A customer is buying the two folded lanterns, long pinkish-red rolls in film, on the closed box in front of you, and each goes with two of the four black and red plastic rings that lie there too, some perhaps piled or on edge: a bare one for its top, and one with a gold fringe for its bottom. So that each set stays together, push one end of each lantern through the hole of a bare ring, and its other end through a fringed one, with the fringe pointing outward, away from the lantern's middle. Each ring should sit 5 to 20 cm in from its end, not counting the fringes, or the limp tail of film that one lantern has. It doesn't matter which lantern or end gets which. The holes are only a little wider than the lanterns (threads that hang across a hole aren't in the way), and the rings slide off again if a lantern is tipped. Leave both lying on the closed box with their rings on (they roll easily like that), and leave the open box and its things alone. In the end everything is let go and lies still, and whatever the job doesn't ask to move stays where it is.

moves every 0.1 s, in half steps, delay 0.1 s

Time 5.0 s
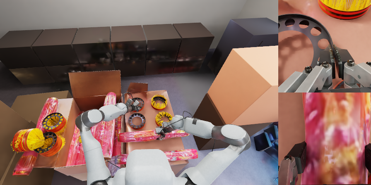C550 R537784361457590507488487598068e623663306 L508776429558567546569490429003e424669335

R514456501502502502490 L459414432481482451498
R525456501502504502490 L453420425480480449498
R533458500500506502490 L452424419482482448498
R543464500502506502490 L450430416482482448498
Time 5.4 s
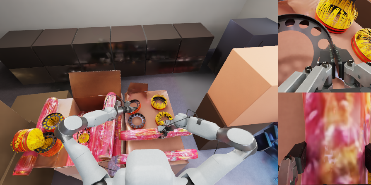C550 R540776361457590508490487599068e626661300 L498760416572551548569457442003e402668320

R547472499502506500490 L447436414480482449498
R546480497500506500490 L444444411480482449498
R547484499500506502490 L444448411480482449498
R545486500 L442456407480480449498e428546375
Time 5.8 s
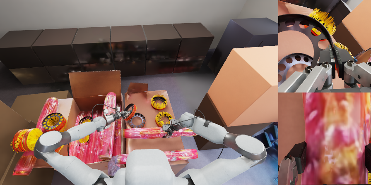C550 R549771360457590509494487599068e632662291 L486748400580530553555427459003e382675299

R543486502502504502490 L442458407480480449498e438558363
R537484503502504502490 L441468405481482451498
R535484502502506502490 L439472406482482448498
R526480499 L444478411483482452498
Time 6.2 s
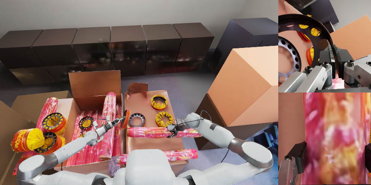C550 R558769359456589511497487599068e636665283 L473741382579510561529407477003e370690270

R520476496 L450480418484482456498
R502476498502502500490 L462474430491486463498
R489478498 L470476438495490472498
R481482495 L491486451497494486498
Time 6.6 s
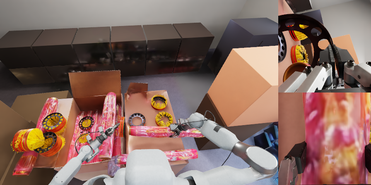C550 R561766359456589512500487599068e638666279 L464738366572495569504401489003e372715236

R481482497 L509490464e526520446
R487488498 L515490481
R494492501 L507492493
R498494502 L502496498
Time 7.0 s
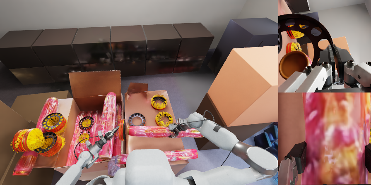C550 R558764358456589512499487599068e637665278 L464737360571493571501401490003e377719225

R498494502 L502496500
R498496502 L502496500
R498496502 L502496500
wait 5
R488500500 L509502496
R476500501 L519506492
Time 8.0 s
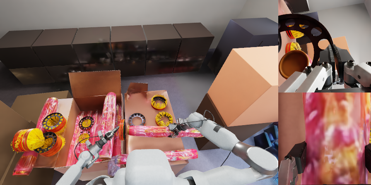C550 R558763358456589513500486599068e637665279 L464737360571493571501401489003e377719225

R475502497 L523506492
R479504496 L519504494
R481504497 L518500499
R479502498 L518500499
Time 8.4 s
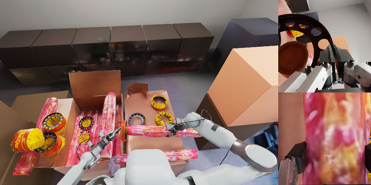C550 R553763359456589513500485599068e636663281 L468737359570493571501401489003e376720226

R479502496 L520500498
R479504496 L520502498
R477504496 L522502496
R473504497 L526502495
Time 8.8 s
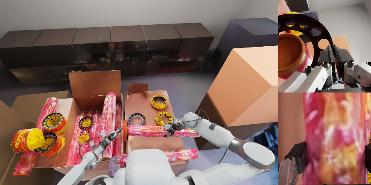C550 R549763359456589513500485599068e634661284 L471737359570493571501401489003e375719229

R465502498 L532502496
R461504497 L536502497
R461504497 L536504499
R460504495 L535506500
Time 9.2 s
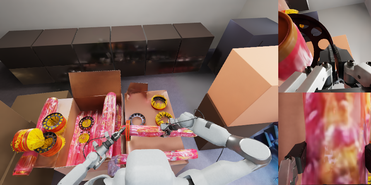C550 R542763359456589513500485599068e631659288 L477738359570493571501401489003e374719233

R475518495498498500490 L537518491498500500498
R488532490498494502490 L540528484498496500498
R500554488498490502490 L544542473498492500498
R504566489499488504490 L543548468498488500498
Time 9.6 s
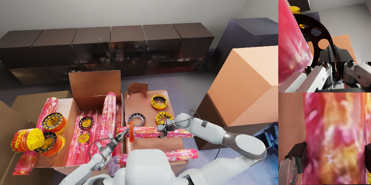C550 R537766358455589512497485599068e629659293 L484742358568494573502401489003e373722238

R509566492496492503490 L529546472498492500498
R509560494498494500490 L517538481498494498498
R506548499 L503532493
R504540497 L502530498
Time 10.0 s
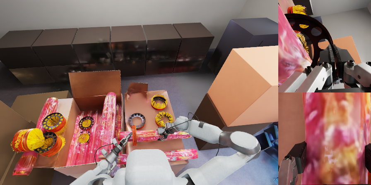C550 R538778357453588509491486599068e629663297 L489750353564494577504401490003e377731234

R504530497 L498520500
R504522497 L498512500e499502506
R504516497498500500527 L500508500502500500540
R504512499498500500527 L500508500500500500540
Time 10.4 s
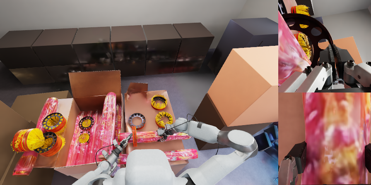C550 R538782356453588508491486599069e628664300 L489753353564494577503401490006e378733234

R504510499500500500523 L498508500500500500535
R504508497500500498507 L498504500500500500516
R503506495 L498504500498500500505
R503506495
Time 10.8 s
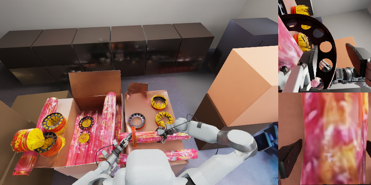C550 R538783357453588509491485599093e628665300 L489754353564494577503401490043e378733234

R503506495
R501506496
R502504498
hold
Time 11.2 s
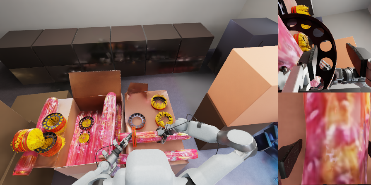C550 R538783357453588509491486599093e628665300 L489754353564494577503401490043e378732234

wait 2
R506490499 L475500497
R512480498 L448500496
R516466501 L440484495507508513500
R518460499 L442468495513518524500
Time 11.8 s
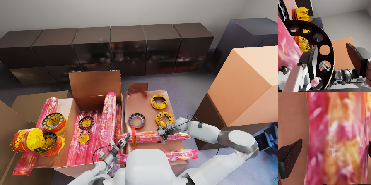C550 R539781356453588508491487599093e629664298 L482753352564494576504401490043e375724235

R522452500501506504500 L473448499519528535511e488412490
R524448499501510504500 L494444501520534543511
R523452504501520508500 L501432508525534546519
R518456507502528510500 L508430513529532543514
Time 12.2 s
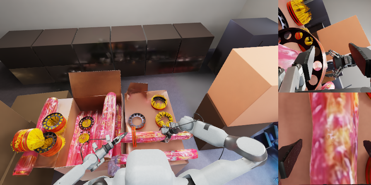C550 R545773356452587510497487599093e634665289 L479744351580505560524406476054e371708236

R515464513500532512479 L524440510527534544521
R510464521502530512479 L535448512527534544515
R508472531502530512468 L549468511527534544521
R503480536502530512479 L555488510526534542514
